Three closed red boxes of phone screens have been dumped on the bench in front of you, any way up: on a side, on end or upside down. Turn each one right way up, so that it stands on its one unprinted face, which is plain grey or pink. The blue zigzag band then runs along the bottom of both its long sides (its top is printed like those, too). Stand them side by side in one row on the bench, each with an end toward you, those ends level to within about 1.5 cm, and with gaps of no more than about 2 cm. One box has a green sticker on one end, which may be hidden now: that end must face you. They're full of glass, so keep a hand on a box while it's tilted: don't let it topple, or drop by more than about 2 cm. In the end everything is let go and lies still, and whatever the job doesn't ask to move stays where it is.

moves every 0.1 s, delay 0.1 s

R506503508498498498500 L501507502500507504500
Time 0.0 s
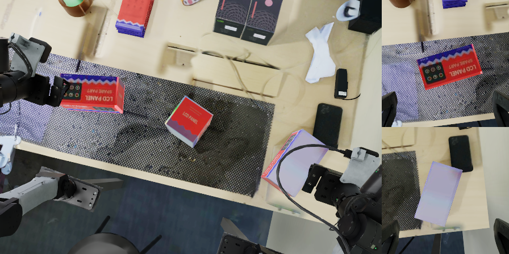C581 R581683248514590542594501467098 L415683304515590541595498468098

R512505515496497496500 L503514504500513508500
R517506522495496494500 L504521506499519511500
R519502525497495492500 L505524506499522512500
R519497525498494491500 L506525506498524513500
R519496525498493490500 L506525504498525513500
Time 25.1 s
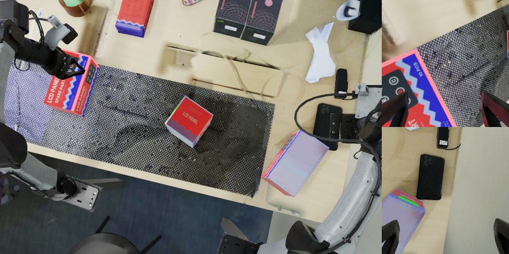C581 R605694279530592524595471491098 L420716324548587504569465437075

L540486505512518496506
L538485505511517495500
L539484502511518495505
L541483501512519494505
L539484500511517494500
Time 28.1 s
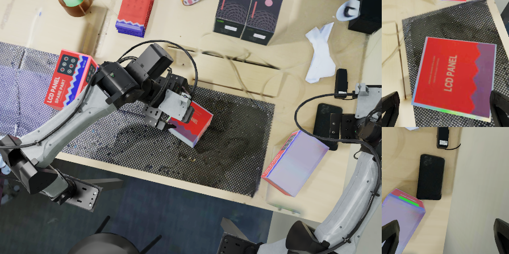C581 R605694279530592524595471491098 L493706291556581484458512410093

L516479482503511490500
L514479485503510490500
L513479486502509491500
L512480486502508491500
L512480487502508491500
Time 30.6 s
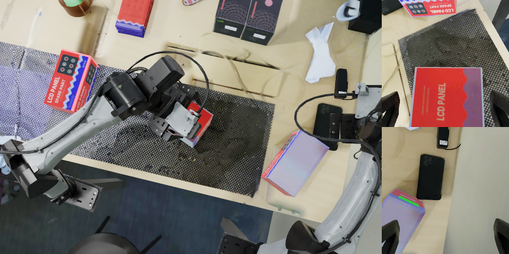C581 R605694279530592524595471491098 L499703285559579482448520417093

L502523483499506495500
L500526486498505497500
L505515496497504498500
L509503503497504498500
L513498508495504498500
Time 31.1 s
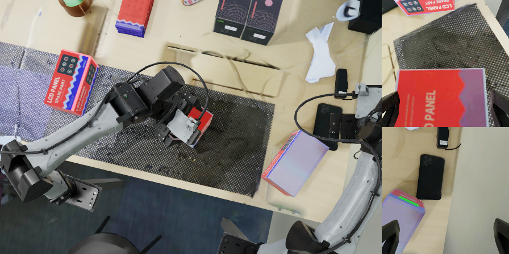C581 R605694279530592524595471491098 L500712283560578482447522418093

L515499511493504500500
L513503507487503503500
L511504508484502505500
L509507507485502504500
L507513504486502503500
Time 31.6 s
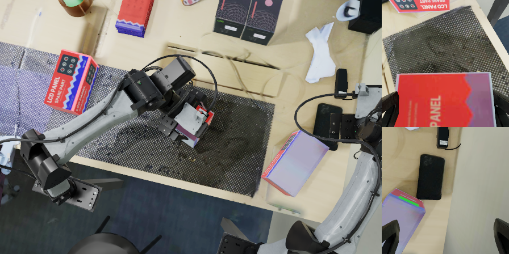C581 R605694279530592524595471491098 L503712285552580471445506417094

L505519502489501501500
L504522500492501501500
L501525498492501502500
L501528498493501502500
L499531498494501503500
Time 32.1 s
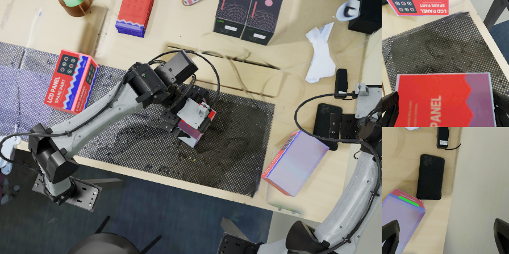C581 R605694279530592524595471491098 L504712285554578468444504417094

L496533497495501504500
L494536497495501506500
L494537498495500507500
L494536499495500507484
L493536500495500508484
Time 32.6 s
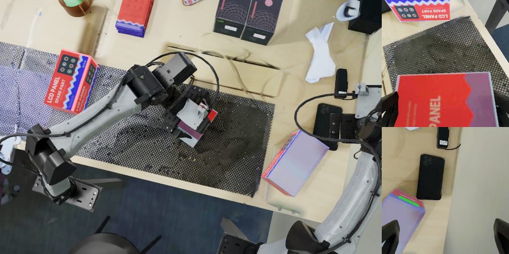C581 R605694279530592524595471491098 L505712285558574467444508418088

L493537500494500509491
L493537500495499510500
L493537501495499510500
L493537501495499510500
L493537501495499510500
L493537502495499510500
L493537501495499510500
L493536502495499510500
L493536501495499510500
L493536502495499510500
L493536502495499510500
L493536502495499510500
L494536502496499509500
L494536502496499509500
L493537502495499510500
L493536502495499510500
L493536502495499510500
L493536502495499510500
L494536502496499509500
L500500500500500500500
L500500500
hold
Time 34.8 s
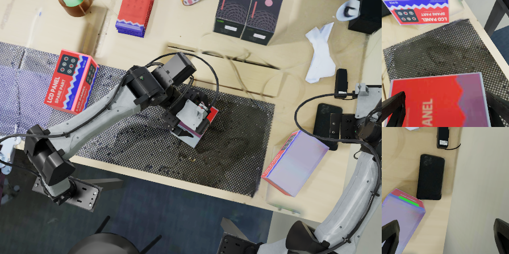C581 R605694279530592524595471491098 L505712284558574467444508418080

L500503500
L500503500
L499502498
L498502496
L497502495499500500508
L496501492499500500508
L496501491498501500509
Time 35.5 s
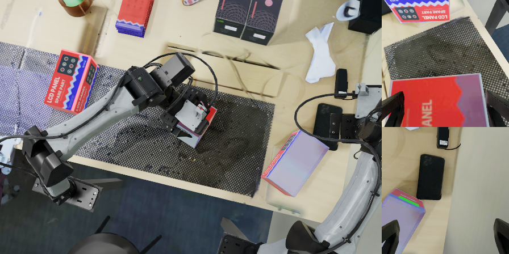C581 R605694279530592524595471491098 L504712284558575468444508418087

L497500492498501500506
L497499493498501499508
L496499492498500499505
L497488493
L498477494
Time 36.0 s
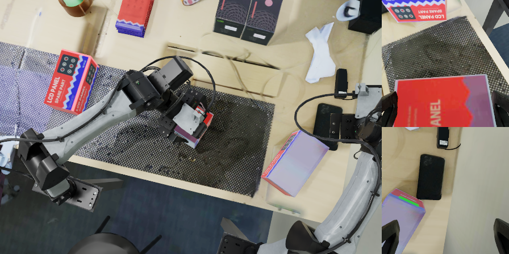C581 R605694279530592524595471491098 L503712282557576468444508417096

L501465495
L505455498500501496500
L505464499506502493500
L502480499511501492500
L498490498513501493500
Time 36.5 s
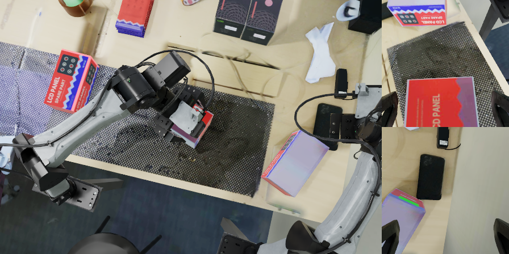C581 R605694279530592524595471491098 L502702282558576473445512417096

L495492495509501496500
L497493496504502497500
L500497497501502498500
L502499496500502498500
L502498496499502498500
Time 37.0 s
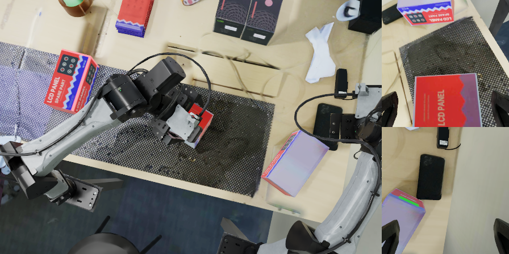C581 R605694279530592524595471491098 L500701282560578480446520418096

L502497495499503497500
L502496495499503497500
L502496495499503497500
L502496495499503497500
L502496495499503497500
L502496495499503497500
L502496495499503497500
L502496495499503497500
R487500507502502500500 L503496505497499494500
R474501515504505500500 L505496515496495491500
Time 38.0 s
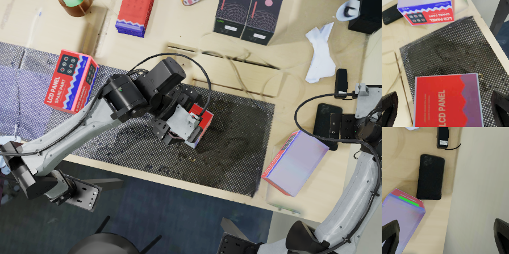C581 R605694279530592524595471491098 L501701282561577480446521418096

R464502520505507501500 L505496523494491490500
R474500513504507500500 L500497519493492494500
R477498510506509500500 L497496520492491493500
R475499510507510500500 L498496523492491491500
R465498512508511501500 L497496529491489490500
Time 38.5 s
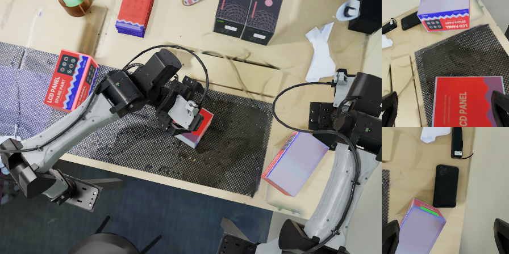C581 R591697287529592527595473486098 L504701291572567484456526414096

R475493507507509500500 L496496520492491493500
R476490505508510500500 L494496519492492492500
R473490505509510500500 L493495523492492490500
R464492507510510500500 L491494530491490489500
R474492504508509500500 L491496520492492493500
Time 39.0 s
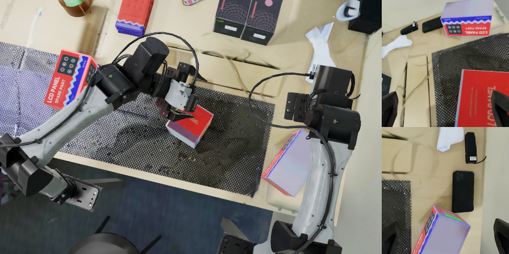C581 R576698293530590531595476478098 L503700301582556490471527408096

R476492502508510501500 L490496519491493492500
R473492502509511501500 L488495522492493490500
R465493503511510502500 L484494529492491488500
R474491501509508501500 L486496520492493492500
R476491498509509502500 L483496517491494491500
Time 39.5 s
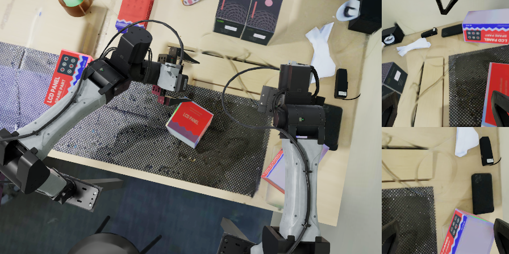C581 R561699296529589536594481471098 L500700311589545497484526405096

R473491499510510502500 L480493521493494489500
R464492500511510503500 L474493527492493487500
R475491498509509502500 L480495518492495491500
R477491496510510503500 L476496514491496491500
R474491496511510504500 L471494516493496489500
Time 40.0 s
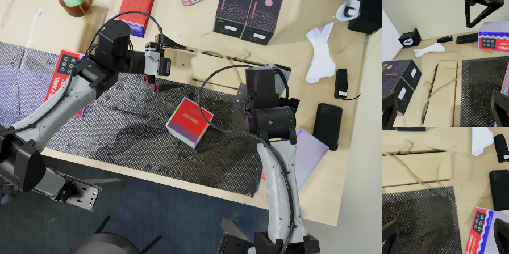C581 R549700297528587540592487464098 L494699319595532503494525403096

R465491495512510504500 L463493522493495487500
R476491496509508503500 L472496515492496491500
R477492494510509504500 L470498508492498491500
R475492493511510505500 L465496507494498490500
R466492491511509506500 L455496509494498489500
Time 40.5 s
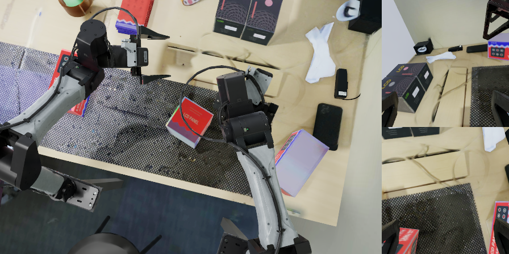C581 R534701296526584547590496457098 L482697326599515509505526403096

R476491492509508504500 L466498507493499493500
R478491491510509505500 L467501500492500494500
R476492490511509506500 L464500496495500493500
R470492488512509507500 L457501496496499493500
R478491490510508506500 L466502498494500495500
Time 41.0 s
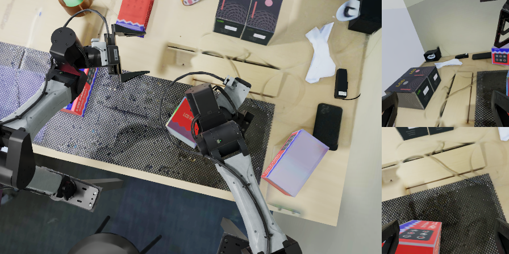C581 R518702293522582553588507453098 L467696327599503512511527404096

R485491491509508505500 L481503498493501498500
R489490492508508505500 L492502498493501499500
R488490491508507504500 L494502500495500500500
R490490492508506504500 L494501502497499500500
R493491493507505503500 L494500503
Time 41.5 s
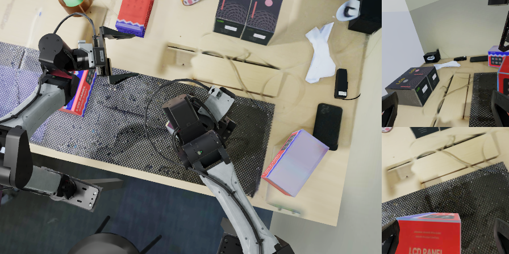C581 R510702290520580557585515449098 L464697326599501510510522403096

R496490494506505503500 L495500503
R497490495506505502500 L494500503
R498490495506504502500 L494500503
R498491495506504502500 L494500503
R498491495506504502500 L494501503
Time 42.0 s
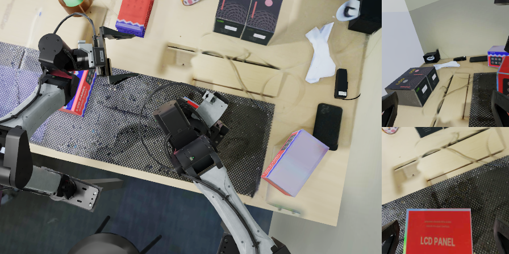C581 R506702289519579558583519447098 L464697326599501510509523403096

R500490496505503501500 L494501504
R503490497505503501500 L496501503
R505490498504503500500 L497500502
R505490498504502500500 L497500502
R505490498504502500500 L497500502
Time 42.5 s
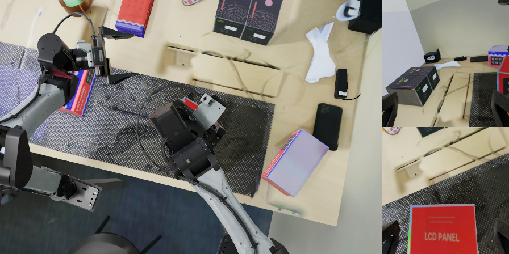C581 R505702288519579559582521447098 L463697326599501510510522403096

R505490498504502500500 L497500502
R505490498504502500500 L497501503
R505490498504502500500 L497501502
R505490498504502500500 L497501502
R504491498503502499500 L498501502
R502495499 L498501501
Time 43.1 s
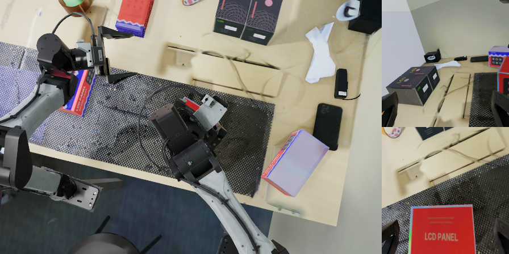C581 R506700288519577561581522446098 L463697326599501511510522403096

hold
hold
hold
hold
hold
hold
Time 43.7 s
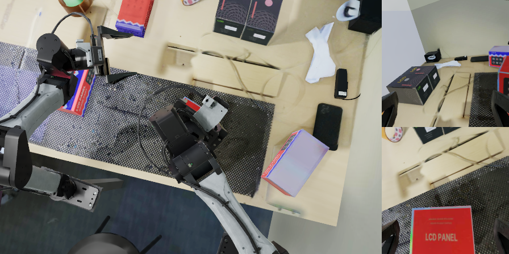C581 R506699288520576562581523446098 L463697326599501511511521403096

hold
hold
hold
R497513504501499501500
R494526507501499502500
R496536504
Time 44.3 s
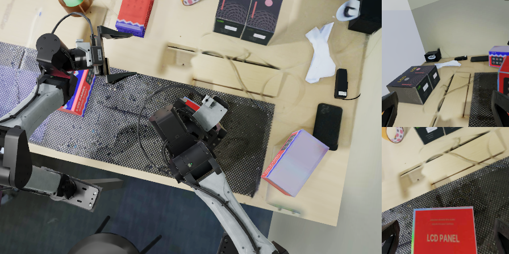C581 R505701289519575563581524446098 L463697326599501511511521403096

R499537499
R496528501
R492520503
R486513508
R482514510497499499500
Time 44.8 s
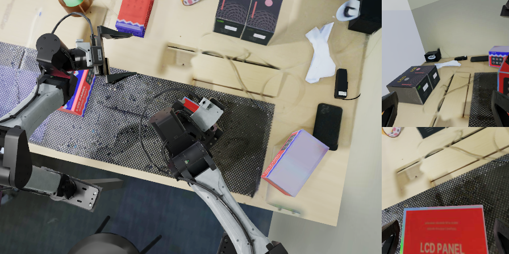C581 R504710290519575563581525446098 L463697326599501511511521403096

R484513511494500493500
R489511508492500489500
R489513507492500487500
R490514507492499487500
R492516506494499491500
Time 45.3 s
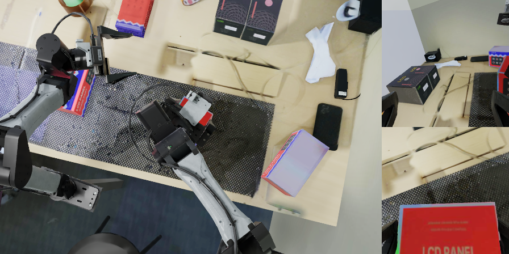C581 R501714291533578553583503445098 L463697326599501511511521403096

R493517505497499496500
R494517504
R494519502
R495521501
R497524500498499501500
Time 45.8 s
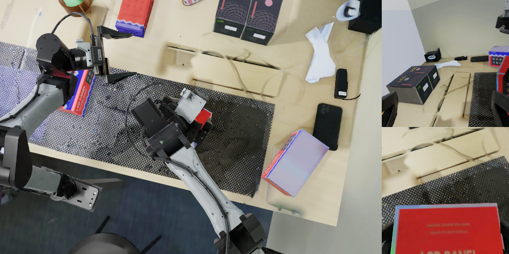C581 R501715292536576553583499444098 L463697326599501511511521403096

R497524498498499502500
R497521497497499503500
R496515497497499503480
R495510498498499504480
R495509498498499504484
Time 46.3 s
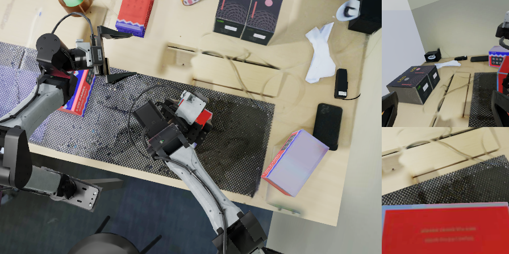C581 R502719292538576553583497444093 L463697326599501511511521403096

R495509498498499504486
R494510498498499504486
R494509498498499504487
R495509498498499504490
R494509498498499504490
R495509498498499504490
R494509498498499504490
R495509498498499504490
R494509498498499504490
R495509498498499504490
R494509498498499504490
R494509498498499504490
R494509498498499504490
R495509498498499504490
R495509498498499504490
R494509498498499504490
R494509499498499504490
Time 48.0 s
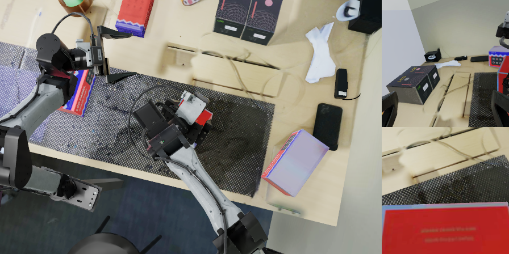C581 R502719292538576553583498444092 L463697326599501511511521403096

R494509499498499504490
R496496499499499503490
R498483499
R499471501501499502490
R499460504503498502490
R498461512507491501490
R498466516508483500490
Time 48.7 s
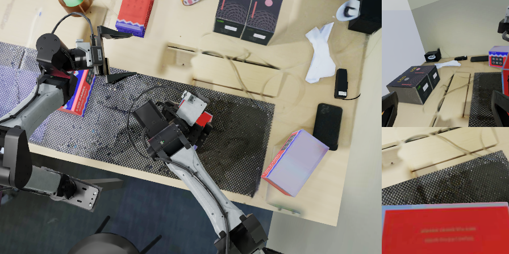C581 R501716290535579550584497446092 L463697326599501511511521403096

R500472513506477499490
R505471506504475498490
R508467506504474497490
R507466507505474498490
R504468507505473498490
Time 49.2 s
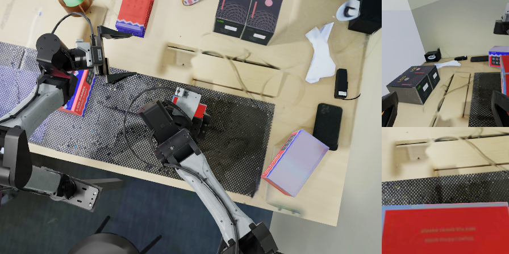C581 R498715294515579559597500474092 L463697326599501511511521403096

R502470506505472499490
R501471506505471499490
R500471506506471500490
R498470505506471501490
R497469504507471502490
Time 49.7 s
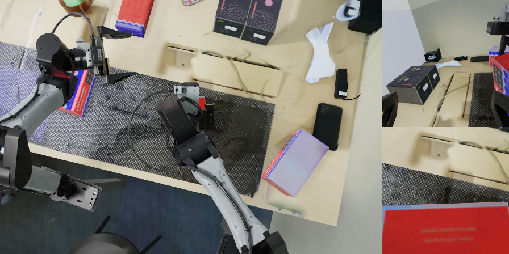C581 R498715295498581559600500504092 L463697326599501511511521403096

R495468504507470503490
R494467504507470503490
R494466503508470504490
R492465503509469504490
R492464503509469505490
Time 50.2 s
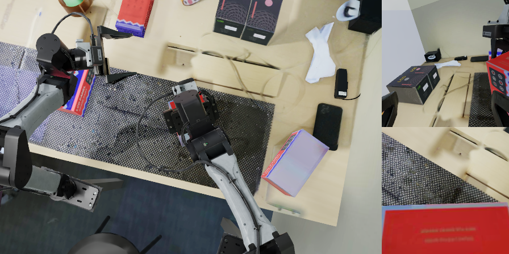C581 R497716296477583551592502539092 L463697326599501511511521403096

R491463504509469506490
R490463504509468506490
R488462506510468507490
R486465508510468507490
R487472507508468506490
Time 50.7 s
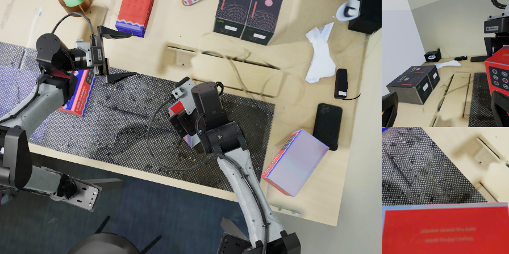C581 R497713295459582540574504567092 L463697326599501511511521403096

R488475505507467506490
R488475506508467507490
R489476506509468509490
R489478506510468510490
R490487505510476509490
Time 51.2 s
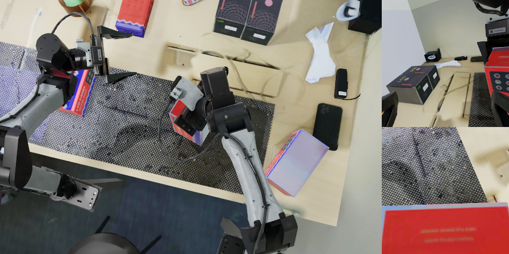C581 R496714295448583521547508588092 L463697326599501511511521403096

R490492505509484509490
R492493504508490509490
R494497501505493508490
R496499498502495507490
R496495500503496508490
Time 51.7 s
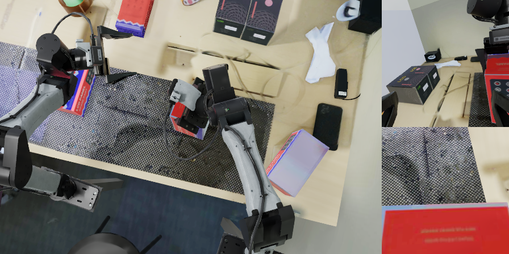C581 R495719296444581519537504593092 L463697326599501511511521403096

R496492501503496508490
R496495499503496507490
R496497499502497506490
R496500499502497506490
R496502499501497505490
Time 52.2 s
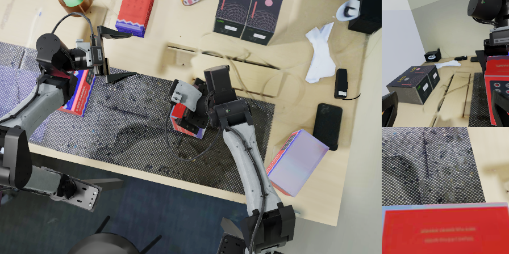C581 R495719297443579520537503593092 L463697326599501511511521403096

R497502499501497505490
R497501499500497505490
R498501499500497505490
R497501499500497505490
R497501499500497505490
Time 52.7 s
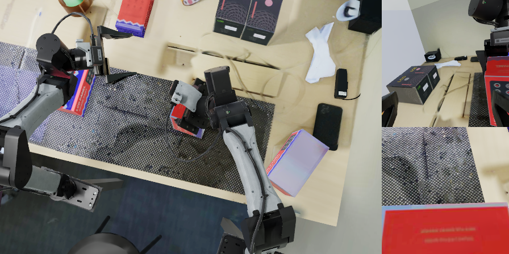C581 R495719297442579521537502593092 L463697326599501511511521403096

R497501499500497504490
R497501499500497504490
R497501499500497504490
R498500500500497504490
R498501500500497504490
R498500500500497504490
R498500500500497504490
R498500500500497504490
R497503500500497504490
R497505500500497504490
R496505499500497504514
R497505499500497504507
R498506498499497503505
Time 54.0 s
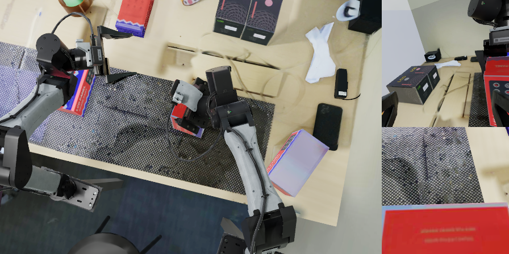C581 R495719297440577521536503593095 L463697326599501511511521403096

R500504499
R500504500
R500504500
R500499500
R501494500
R501479500 L500500500500500500485
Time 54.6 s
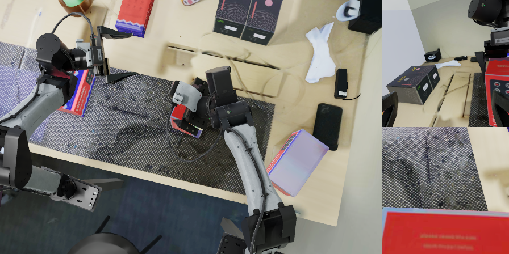C581 R494719297439577520535504594097 L463697326599501511511521403096

R500464503 L500500500500500500485
R499467505503499501500 L500500500500500500493
R499469505502499502500 L512499491499505500500
R500470503 L525499482500509500500
R499464505 L535498475500512500500
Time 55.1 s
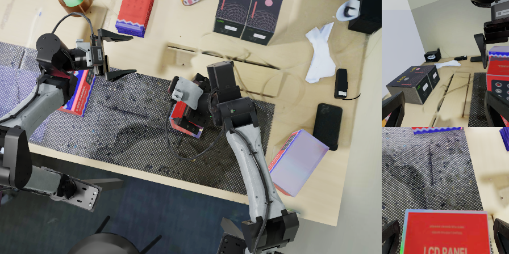C581 R494706296439577519535504593098 L464697325600502510509520403082

R499475505 L530498478500511500500
R511486505501503500500 L529497477500511500515
R524493503499506499500 L530497475501511500515
R535491502498509498500 L536496469501514499508
R532489502499508499500 L528495477502511499500
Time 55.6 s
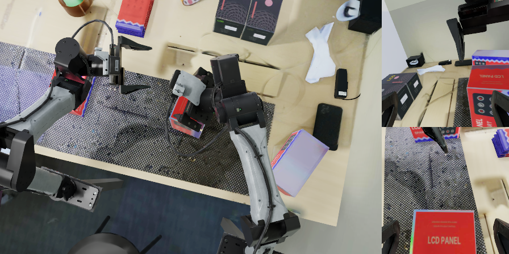C581 R498699297440578521538505592098 L476698315600502494494519402097

R534483500501510498500 L526495477502511499500
R537478496503511498500 L528495474501512499500
R544476493503513498500 L534495467501514499500
R536482493501511498500 L527495476501511499500
R536488492499511498500 L525494476502510499500
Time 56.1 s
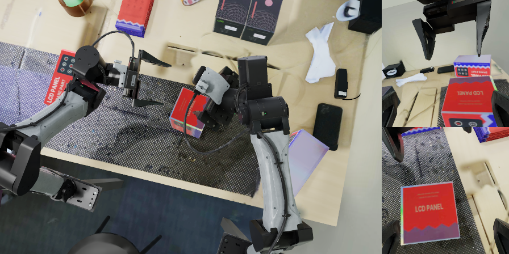C581 R511694297445578529549502587098 L485697305598502481481519404097

R538493490497512497500 L526494473502511499500
R543491488498513497500 L529495467501513499500
R535490489499511497500 L524495474502511499500
R529490488499510498500 L516496487501506499500
R525494488499509498500 L510496496501503499500
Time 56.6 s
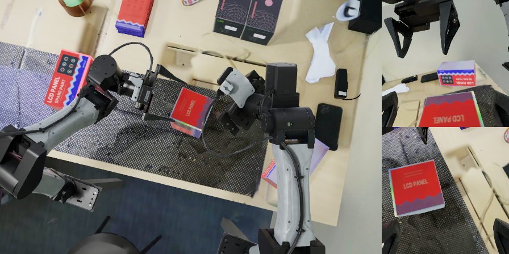C581 R524690295452580535560501580098 L493697294595502468469519407097

R525496488498509499500 L508497499
R523495489498508499500 L508497499
R519495491499507499500 L508497499
R516497491499506499500 L508497499
R515497491499505499500 L507499500
